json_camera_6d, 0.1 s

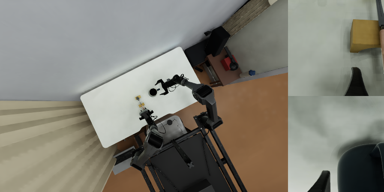R 143 -64 996, -58 33 75, 44 89 -5, 99. L -4 137 1003, -36 -57 74, 86 -51 3, 41. Camera 1048, 0 -6 -100
{"right": {"position": [0.143, -0.064, 0.996], "rotation": [0.683, -0.303, 0.665, 0.445, 0.894, -0.049], "gripper": 0.099}, "left": {"position": [-0.004, 0.137, 1.003], "rotation": [-0.363, -0.649, -0.669, 0.860, -0.510, 0.028], "gripper": 0.041}}

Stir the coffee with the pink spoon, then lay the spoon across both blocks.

{"right": {"position": [0.143, -0.065, 0.996], "rotation": [0.683, -0.304, 0.664, 0.445, 0.894, -0.048], "gripper": 0.100}, "left": {"position": [-0.004, 0.137, 1.004], "rotation": [-0.363, -0.649, -0.669, 0.860, -0.510, 0.027], "gripper": 0.040}}
